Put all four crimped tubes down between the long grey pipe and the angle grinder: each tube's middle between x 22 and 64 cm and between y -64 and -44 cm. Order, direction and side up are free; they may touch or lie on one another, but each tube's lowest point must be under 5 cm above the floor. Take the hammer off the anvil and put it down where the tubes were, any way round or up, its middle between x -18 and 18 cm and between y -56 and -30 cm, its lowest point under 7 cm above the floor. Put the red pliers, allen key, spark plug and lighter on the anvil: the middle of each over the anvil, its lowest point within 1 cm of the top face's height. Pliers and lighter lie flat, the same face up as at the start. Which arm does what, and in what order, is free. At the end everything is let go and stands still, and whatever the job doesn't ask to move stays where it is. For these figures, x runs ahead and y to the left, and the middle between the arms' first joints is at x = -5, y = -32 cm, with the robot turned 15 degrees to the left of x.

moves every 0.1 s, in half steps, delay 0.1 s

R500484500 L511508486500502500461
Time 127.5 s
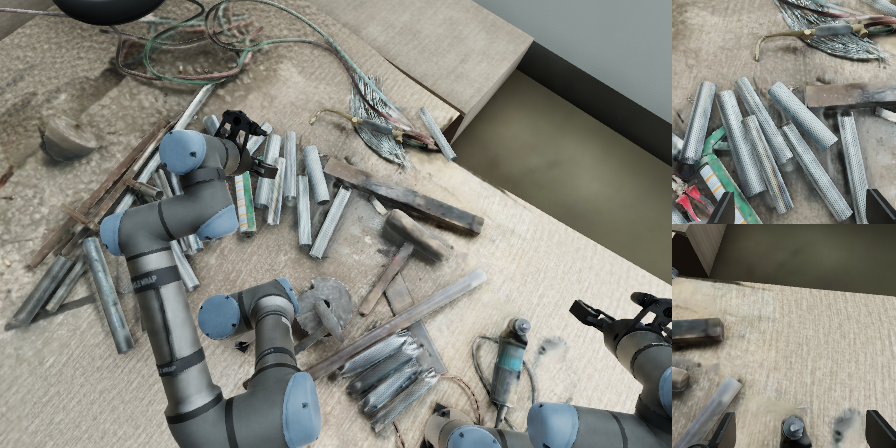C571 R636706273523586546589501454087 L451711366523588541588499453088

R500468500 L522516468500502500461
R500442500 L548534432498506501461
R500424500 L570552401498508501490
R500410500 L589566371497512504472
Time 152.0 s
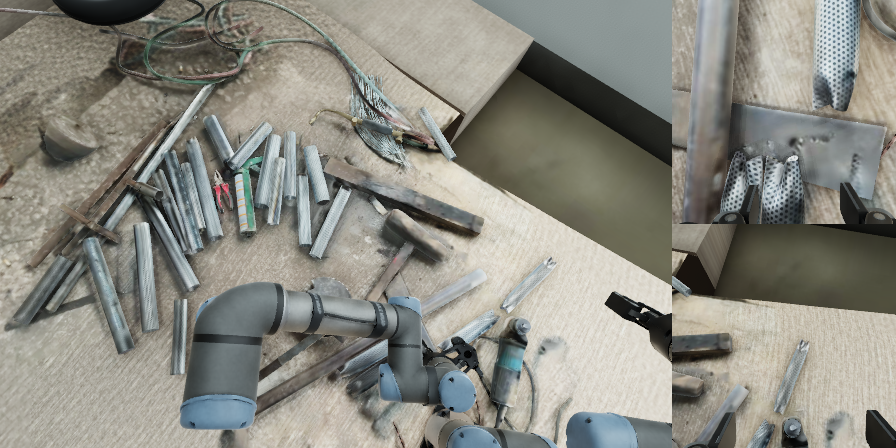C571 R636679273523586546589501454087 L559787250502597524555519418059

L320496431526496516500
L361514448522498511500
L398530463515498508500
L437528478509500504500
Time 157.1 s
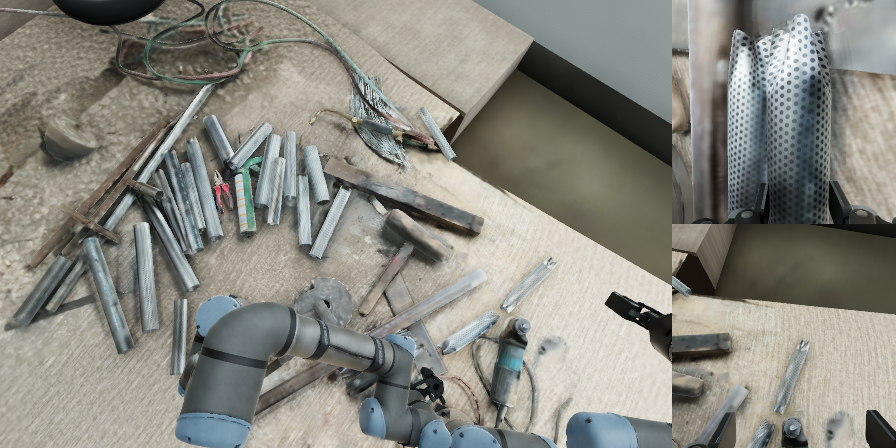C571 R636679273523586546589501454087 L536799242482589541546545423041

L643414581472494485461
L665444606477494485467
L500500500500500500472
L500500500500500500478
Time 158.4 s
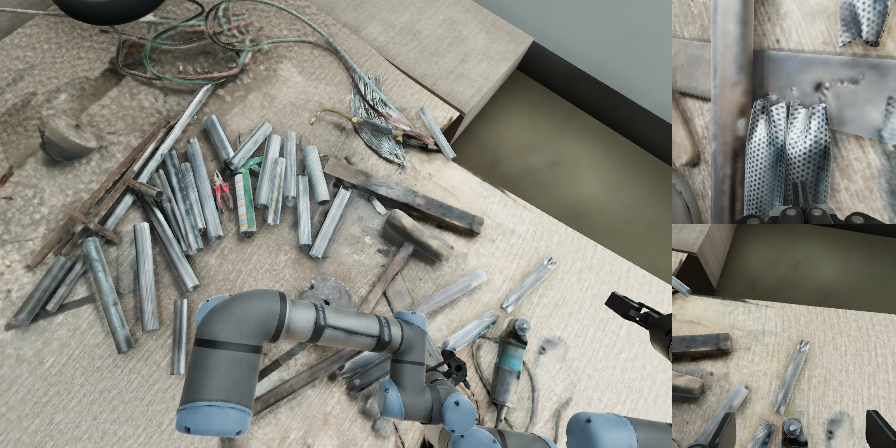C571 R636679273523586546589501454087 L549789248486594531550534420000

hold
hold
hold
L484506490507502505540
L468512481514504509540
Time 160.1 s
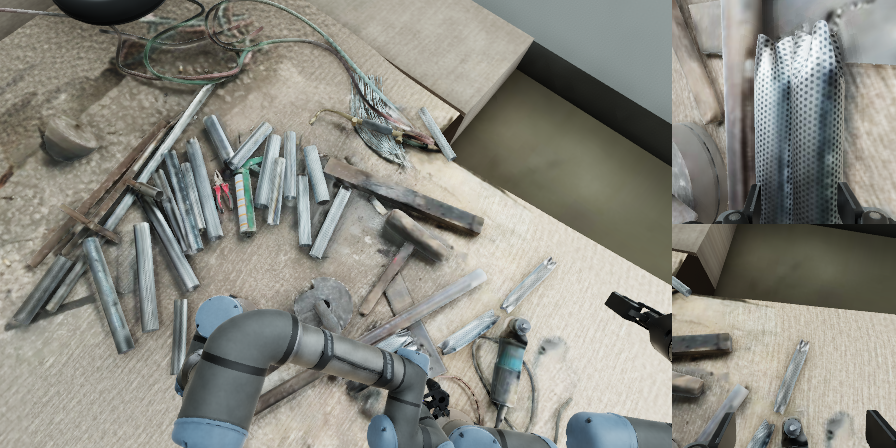C571 R636679273523586546589501454087 L534793239476583551540556428055

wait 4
L502512499
L502528499503502501500
L503548501
L502564504506502503500
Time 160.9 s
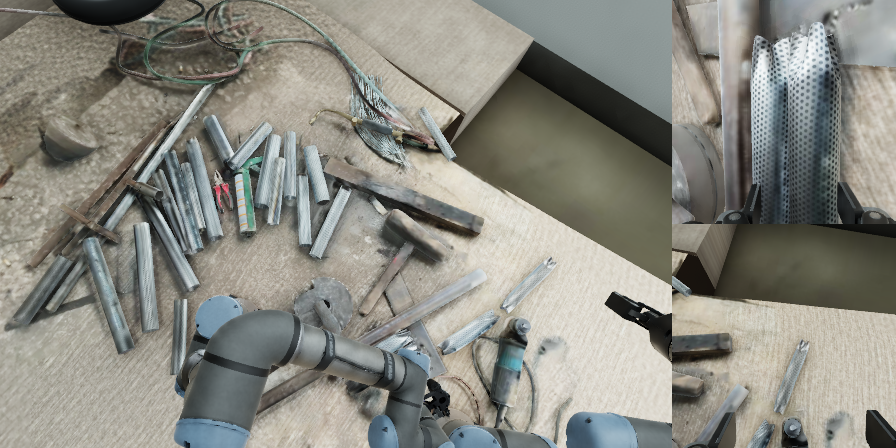C571 R636679273523586546589501454087 L535794239477583551540556428055

L497566511505502504500
L492564515
L490554519
L489548522
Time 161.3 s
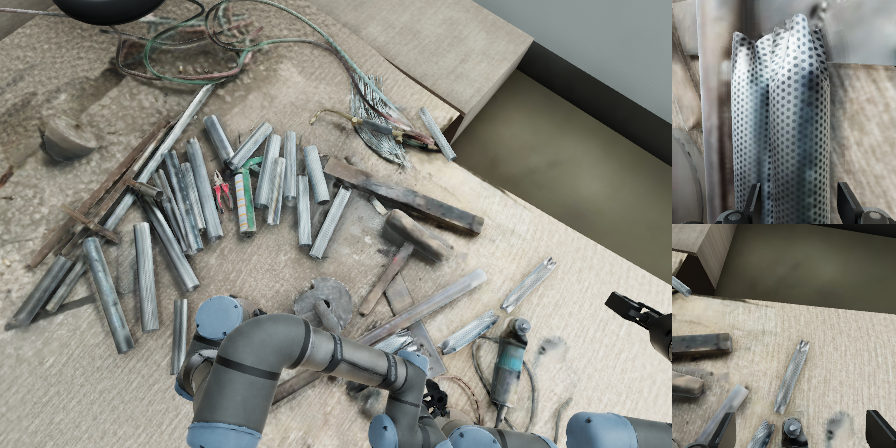C571 R636679273523586546589501454087 L535801240476581553539558429055

L489538522
L490532521
L490526516
L491520514
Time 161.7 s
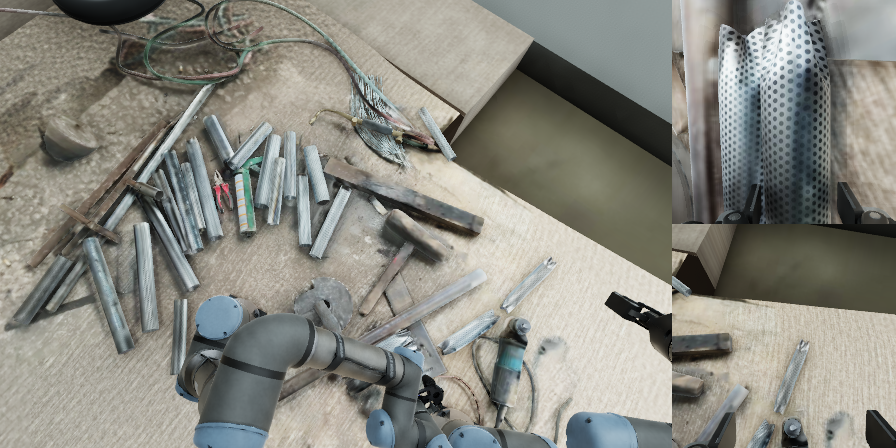C571 R636679273523586546589501454087 L534806242476581553539558429055

L494514510
L495510507
L496506505500500500460
L497504504500500500460
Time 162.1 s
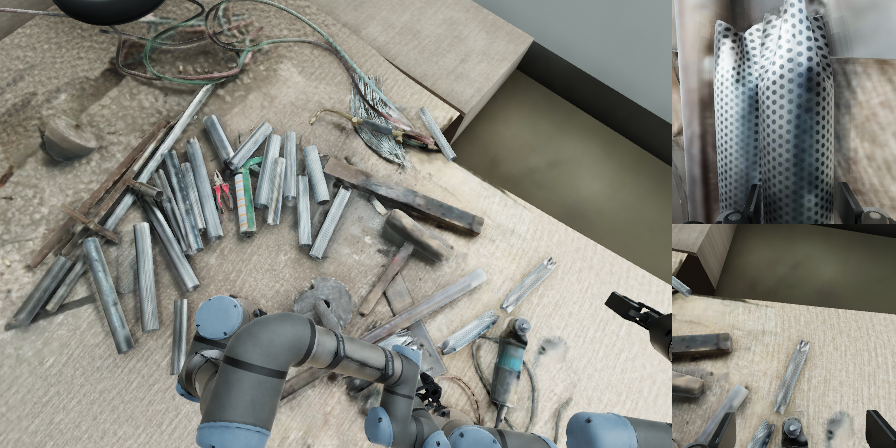C571 R636679273523586546589501454087 L534808243476581553539558429055

L496502502500500500460
hold
L496502502500500500460
L496500502500500500460
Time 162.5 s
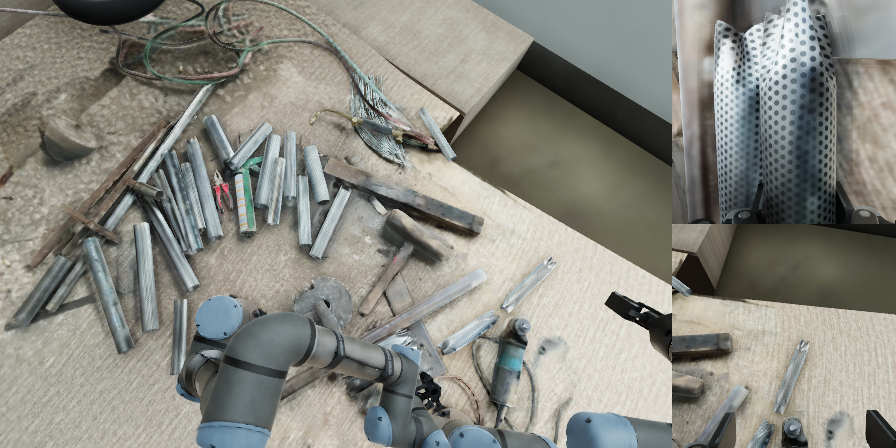C571 R636679273523586546589501454087 L533808244476581553539558429047

L496500502500500500460
L496500502
L498500501
L497500499
hold
L500482496497500499490
L501462493495500498490
L511418486486500494490
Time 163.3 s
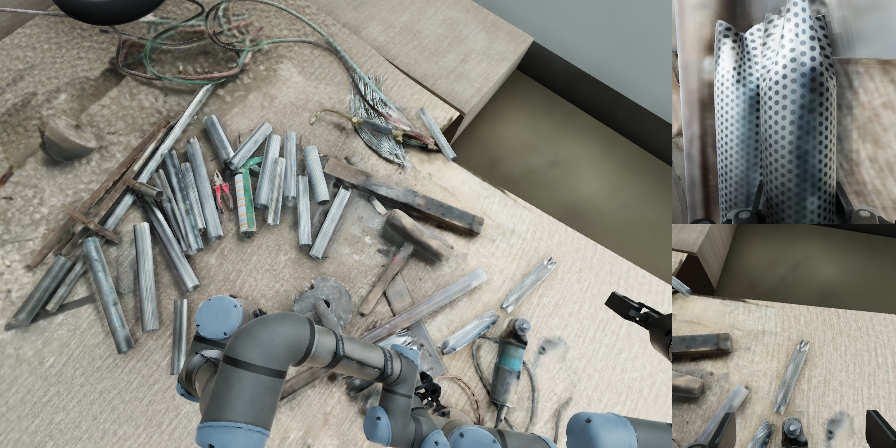C571 R636679273523586546589501454087 L533808244476581553539558429046

L521376480478500489490
L560366503472498485490
L593370528468496483490
L625402564470492482490
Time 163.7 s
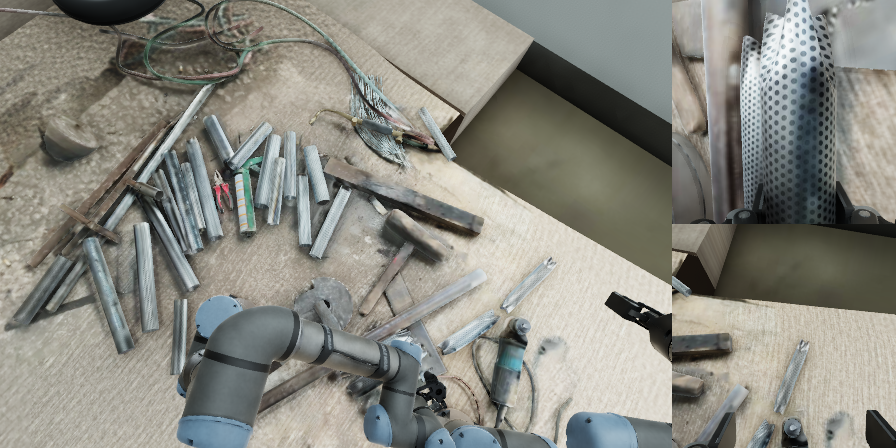C571 R636679273523586546589501454087 L536797242479586547541551424046

L648436590474492484490
L664462609477490485490
L671480619477490487490
L675492626480490488490
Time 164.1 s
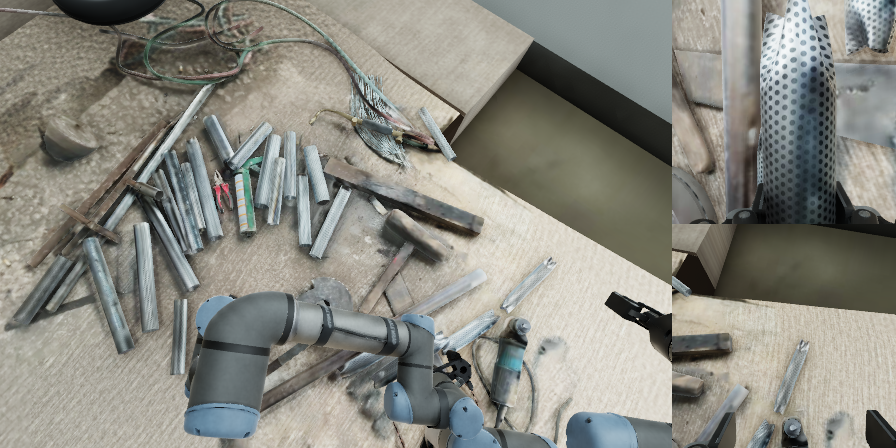C571 R636679273523586546589501454087 L553788252484592536547539421046

L676496627480490488490
L677498629480490488490
L677498629480490488490
L678498631481490490490
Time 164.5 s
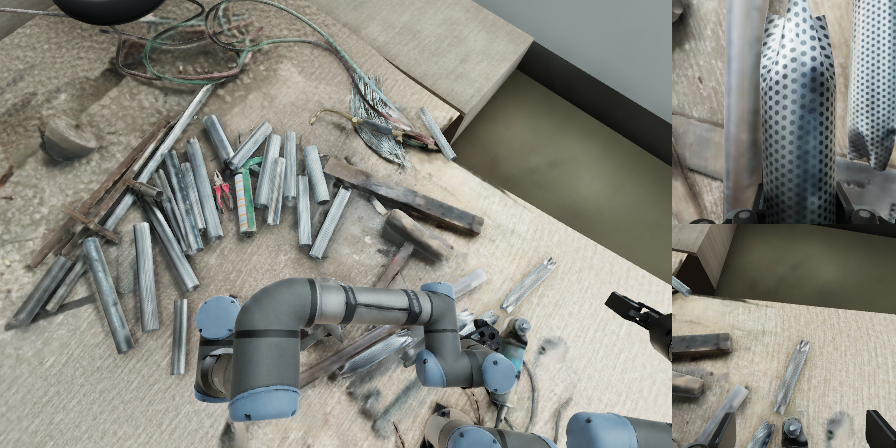C571 R636679273523586546589501454087 L574787266487595527552530420046

L677498629481490490490
L675500630481490490490
L675500630481490490490
L675500630481490490490
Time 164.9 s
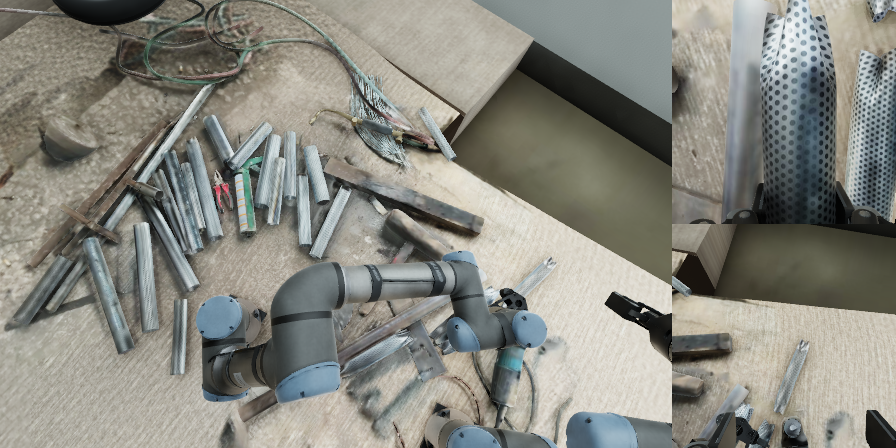C571 R636679273523586546589501454087 L595787282490598519556521420046

L675500630480490488490
L675500630480490488490
L674500628480490488490
L671510626481492490490
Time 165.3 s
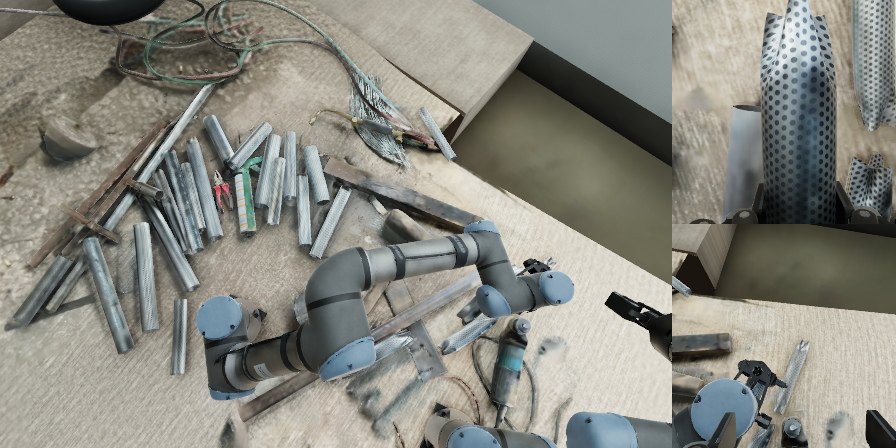C571 R636679273523586546589501454087 L616787297494599511560512421046

L664518622481492490490
L635544599485492492490
L604568579487494493490
L564588550491496496490
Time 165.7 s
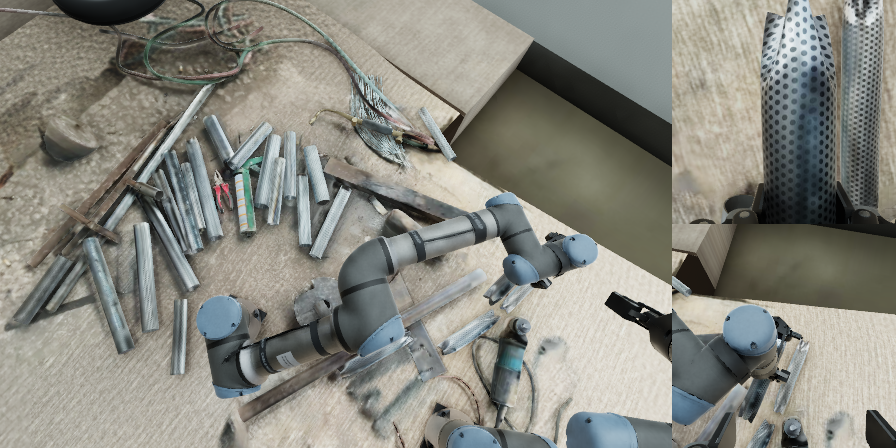C571 R636679273523586546589501454087 L637789312498600503563503423046

L535598529495498498490
L517590516
L506576508
L505558504
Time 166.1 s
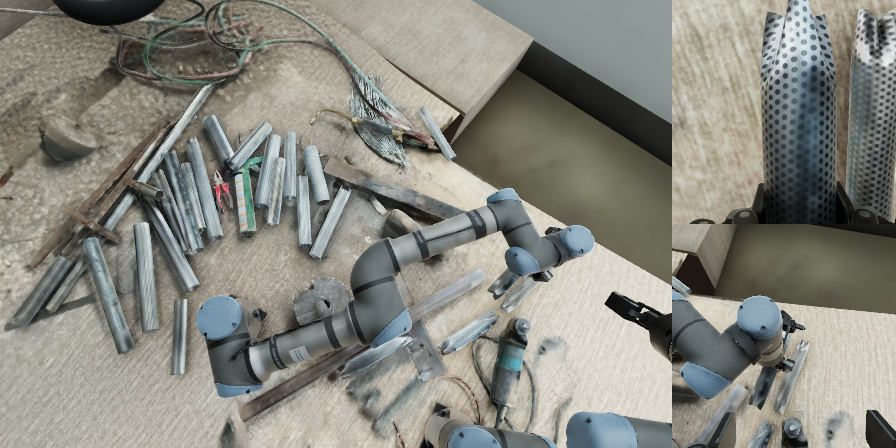C571 R636679273523586546589501454087 L643800317499600500564500424046

L500546500
L500524500
L500514500
L500508500499500498514
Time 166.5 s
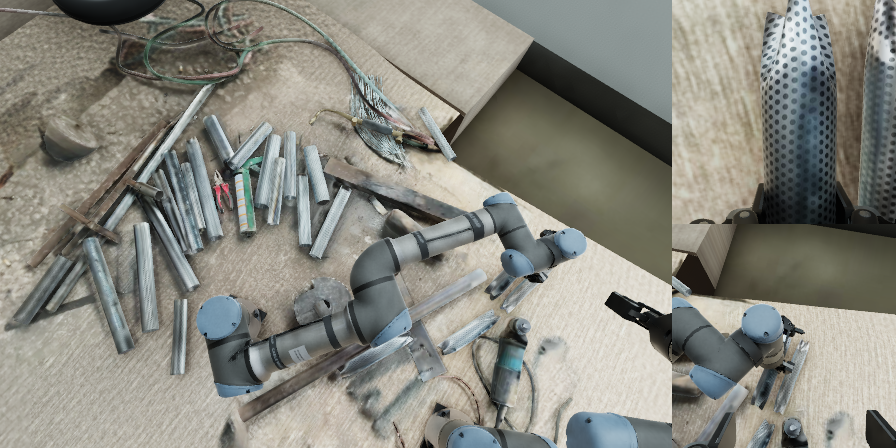C571 R636679273523586546589501454087 L643807317499600500564500424046

L500502500499500498513
L502498499499500498513
L502494499502500499513
L502494499502500499512
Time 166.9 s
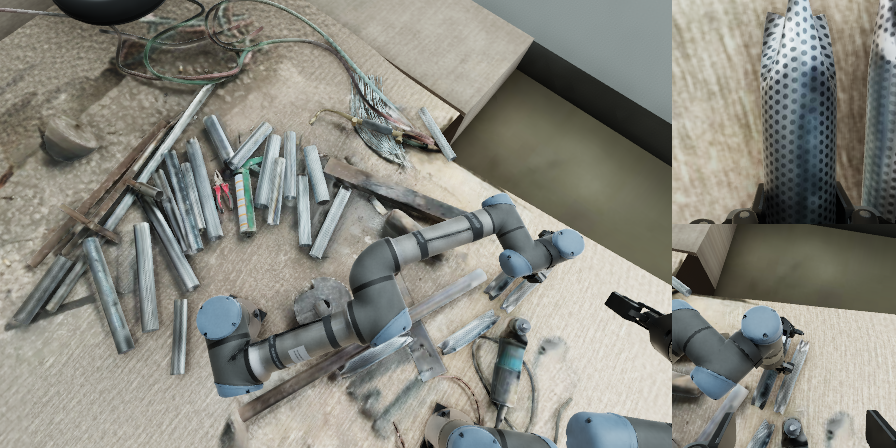C571 R636679273523586546589501454087 L643808317499600499564500424053

L500494500
L500494500
L501494497
L500496500
